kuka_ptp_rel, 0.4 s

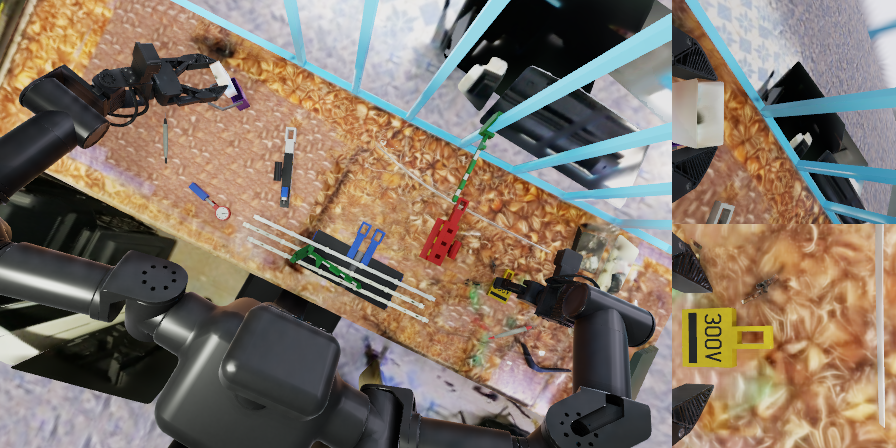R joints 50 -129 -15 -77 -116 59 11, 376 -512 41, -11 -2 -99, 7 -100 1, 81. L joints -40 108 -65 -105 74 -3 -27, 448 468 164, 69 -41 -60, -56 -82 -9, 60. Camera 295 32 996, -1 -1 -100, 52 -86 0

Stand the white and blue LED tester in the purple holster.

R: GRIP(80.1)
L: PTP_REL {A1 -0.05, A2 -0.81, A3 -0.58, A4 0.75, A5 2.88, A6 0.36, A7 -0.91}
L: GRIP(18.6)
